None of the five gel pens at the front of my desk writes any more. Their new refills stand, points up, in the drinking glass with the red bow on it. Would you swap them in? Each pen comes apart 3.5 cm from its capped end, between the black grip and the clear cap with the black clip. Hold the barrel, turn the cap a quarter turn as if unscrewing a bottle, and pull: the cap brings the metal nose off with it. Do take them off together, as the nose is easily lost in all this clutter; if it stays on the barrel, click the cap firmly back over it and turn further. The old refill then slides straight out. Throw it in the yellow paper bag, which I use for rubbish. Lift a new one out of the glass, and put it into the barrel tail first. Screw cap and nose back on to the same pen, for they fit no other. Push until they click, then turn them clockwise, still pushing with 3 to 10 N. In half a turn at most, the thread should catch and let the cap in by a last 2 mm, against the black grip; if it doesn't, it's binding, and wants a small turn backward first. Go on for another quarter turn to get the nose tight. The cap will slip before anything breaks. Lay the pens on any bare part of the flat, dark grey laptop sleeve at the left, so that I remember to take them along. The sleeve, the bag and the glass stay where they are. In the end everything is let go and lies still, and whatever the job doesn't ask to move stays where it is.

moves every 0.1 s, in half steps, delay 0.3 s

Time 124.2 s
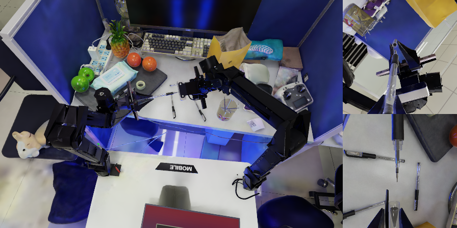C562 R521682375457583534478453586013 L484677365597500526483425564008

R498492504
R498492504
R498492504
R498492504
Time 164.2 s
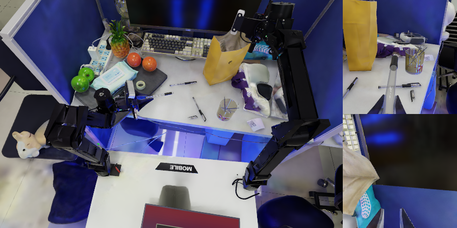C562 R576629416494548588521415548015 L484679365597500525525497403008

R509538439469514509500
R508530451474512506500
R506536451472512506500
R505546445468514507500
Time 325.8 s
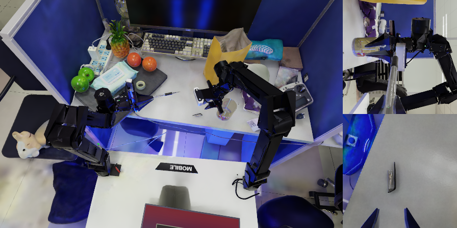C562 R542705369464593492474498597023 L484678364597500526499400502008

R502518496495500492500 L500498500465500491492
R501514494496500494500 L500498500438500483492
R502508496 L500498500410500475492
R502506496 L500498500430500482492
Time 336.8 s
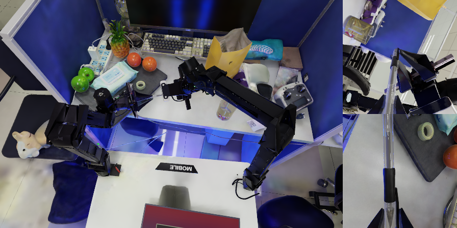C562 R505680373456583535477452585013 L483677365596499526490407535008

R464490475493486515490 L502500500635500535492
R464490475493486515490 L502498498635500535492
R464490475493486515490 L504498498638500537492
R464490475493486515490 L504498498638502537492
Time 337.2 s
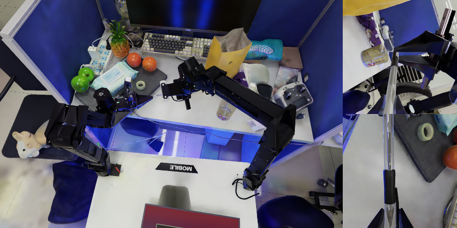C562 R505680373456583535477452585013 L483679365597500526513414450008

R466490475493486513490 L504498498592502524492
R466490475493486513490 L504496498545502510492
R466490475493486513490 L504496498514502503492
R466492475493486513490 L504496496508502501492
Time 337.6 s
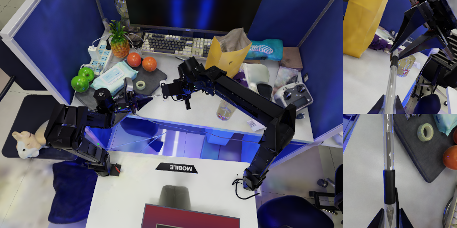C562 R505680373456583535477452585013 L483679365597500526525473407008

R466492475493486513490 L504498496506502501492
R466492475493486513490 L504498496
R466492475493486513490 L504498496
R466492475493486513490 L504498496
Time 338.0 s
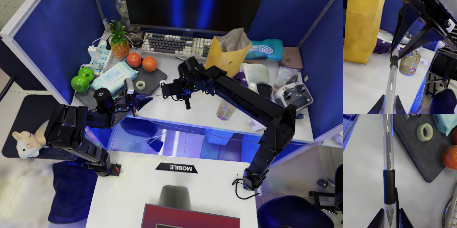C562 R505680373456583535477452585013 L483679366596500526526478406008

R462492473491486515490 L504498496549502512492
R459490471491486515490 L504498498596502524492
R459490471491486515490 L504498496627502534492
R459490471491486515490 L504498496635504535492
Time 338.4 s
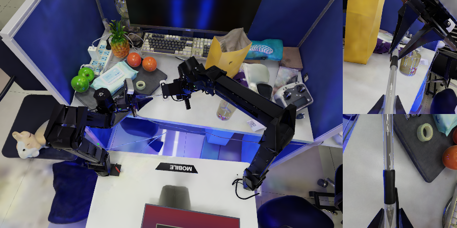C562 R505680373456583535477452585013 L483679366596500526526485405008

R459490471491486515490 L504498496636504537492
R459492471491486515490 L505498494636504537492
R460490473491486515490 L505498494636504537492
R460490473491486515490 L505498494635504535492
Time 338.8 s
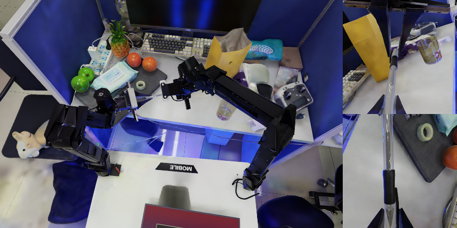C562 R505680373456583535477452585013 L483679367596500527523552417008

R460488473491486515490 L505500492588506523492
R460488473493486517490 L505500492543506510492
R460488473493486517490 L505500492512504505492
R460488475493486517490 L505500492504504502493
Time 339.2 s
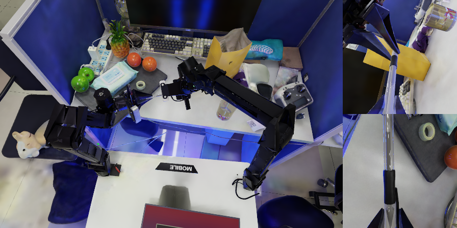C562 R505680372457584534477453585013 L482678368596501527504599484008

R460486475493484517490 L505500492
R460486475493486517490 L505500492
R460486475493486517490 L505500492
R460488475493486517490 L505500492
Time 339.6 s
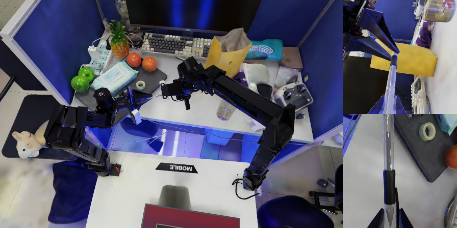C562 R505680372457584534477453585013 L482678368596501527502599489008

R481494488497492508514 L505500492
R500498500500500500511 L505500492
R508494499500500500508 L505500494461506489492
R533494509501504494500 L498502500418502479493
R541490507501504494500 L498502500389500471493
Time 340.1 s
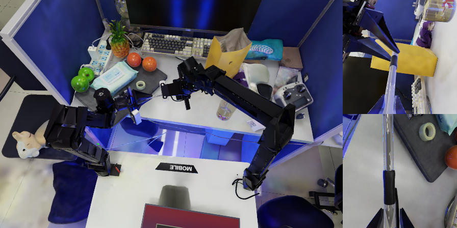C562 R503680371454583532476454585024 L483678366597501526502600490008

R543488506502504496500 L498502498381500470493
R541490505 L498502500379500470493
R541494505 L498502500379500470493
R540496503 L498502500379500470493
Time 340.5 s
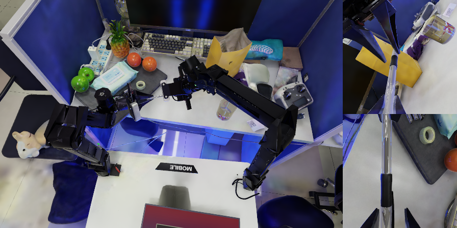C562 R506677371455583533477453585024 L484679366597500525515578439008

R540496503 L498500500381498468493
R548498504 L484506503420492483493
R557500505 L470512506460486497493
R565500509 L451524510479480512493
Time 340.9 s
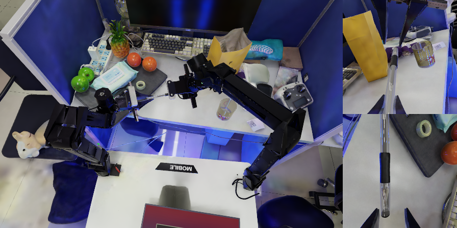C562 R512675372455582534478453585024 L484679365597500524524514404008

R567502510 L439534513482474520493
R547504506 L431540514482470524492
R524506500 L429542512482470526493
R510506495 L429544512482470526492
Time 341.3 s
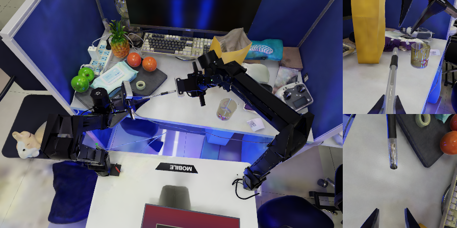C562 R521674374455582534478453585024 L476681366594508534534497406008

R510506497 L429542510482470526492
R510506497 L429540510484470525493
R510506499 L434534507486472523493
R508504499 L454524504489482517493
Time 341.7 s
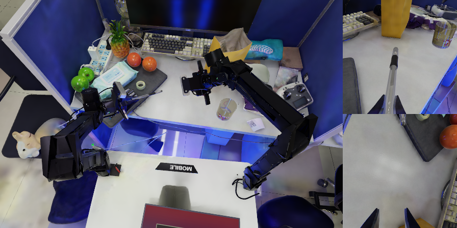C562 R523674374455583534478453585024 L463688369583526549553494415008

R504502502 L462520503491486513493
L464516505493486513493
L464516505493486513492
L470512504495488510493
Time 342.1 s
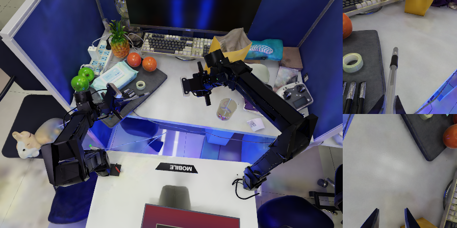C562 R524675374456583533477454586024 L455693369573538557563495423008

L476510502495490506493
L480508502497492506493
L480506502497492506493
L480506504497492506493
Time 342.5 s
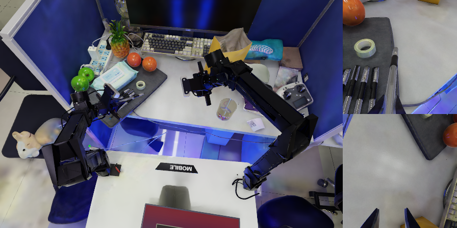C562 R524675374456583534477454586024 L449695370565545561569497428008

L482506503496492504493
L484506501496494504493
L488504501
L492502501
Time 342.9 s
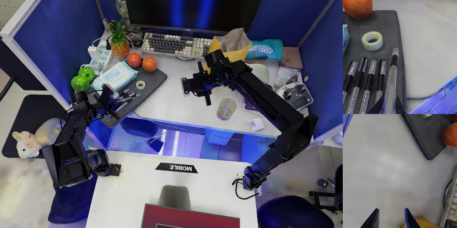C562 R524675374456583534477454586024 L446697371561549563572498431008

L496500500
hold
hold
hold
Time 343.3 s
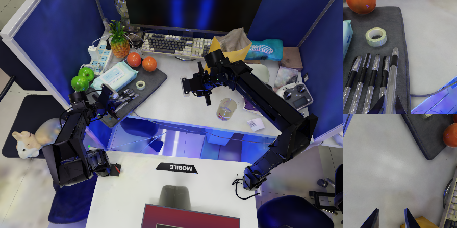C562 R524675374456583534477454586024 L445697371559550563574498432008

hold
hold
hold
L498516502
L496532502
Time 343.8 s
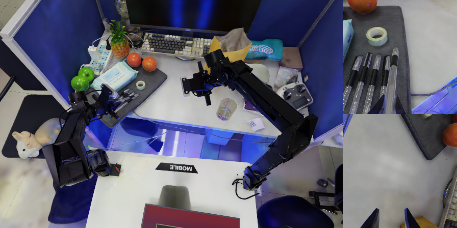C562 R524674374456583534477454586024 L445697371559550563574498433008

L492550495
L487556487
L489554485
L489564483
L491566485494498502492
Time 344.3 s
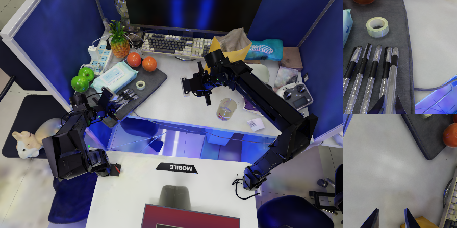C562 R524675374456583534477454586024 L443704371560549564574498432008

L491562487494496504492
L493542491494496504492
L493524493494496504492
L496514494494496504514
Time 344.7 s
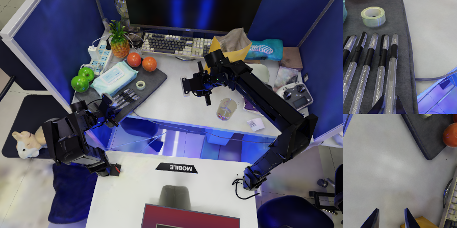C562 R524675374456583534477454586024 L442713369561547563573498431009

L496514494494496502509
L498512494494498500507
L501506494
L502504496
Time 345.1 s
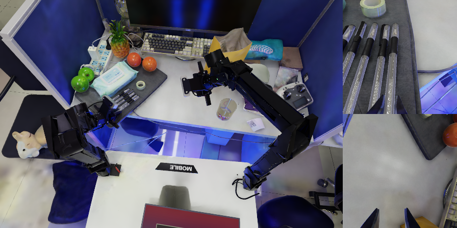C562 R524675374456583534477454586024 L441715369559550564574499433018

hold
hold
hold
L498480498
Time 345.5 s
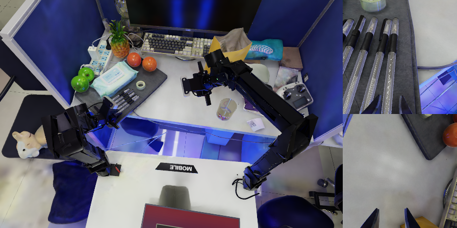C562 R524675374456583534477454586024 L441716368559550563574498433017

L496460494
L493430491
L495412486
L499420484
L503438484498502494500
L505468488
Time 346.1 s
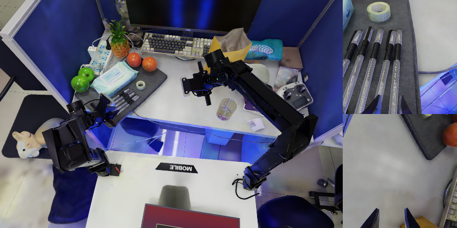C562 R524675374456583534477454586024 L439707368557551564575500433017

L506484496
L504494498
L504494500
L504494502
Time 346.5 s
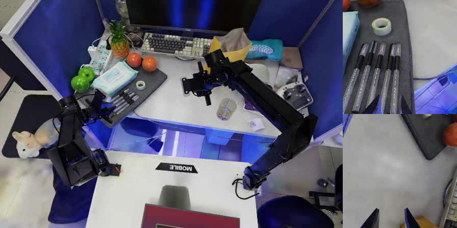C562 R524675374456583534477454586024 L439698365558551564575498433017

L504492502
L502494502
L502496500
hold
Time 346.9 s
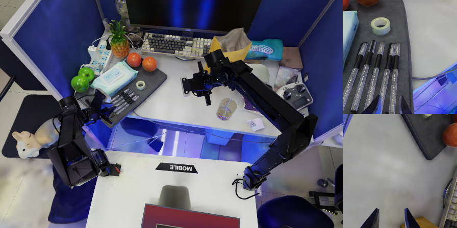C562 R524675374456583534477454586024 L439697365558551563574498433017

hold
hold
hold
hold
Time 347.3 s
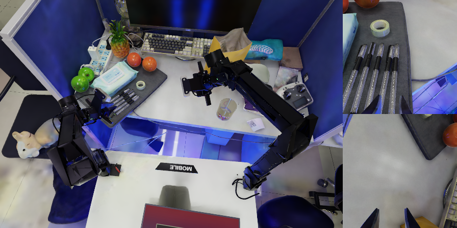C562 R524675374456583534477454586024 L439697365559550563574498433017

hold
hold
hold
hold
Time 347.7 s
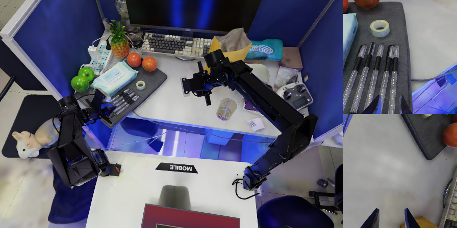C562 R524675374456583534477454586024 L439697365559550563574498433017

hold
hold
hold
hold
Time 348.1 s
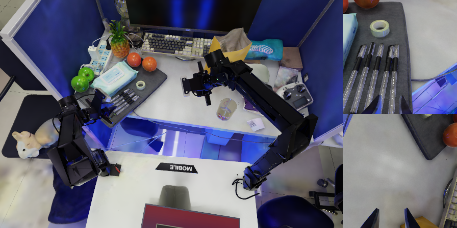C562 R524675374456583534477454586024 L439697365559550563574498433017

done
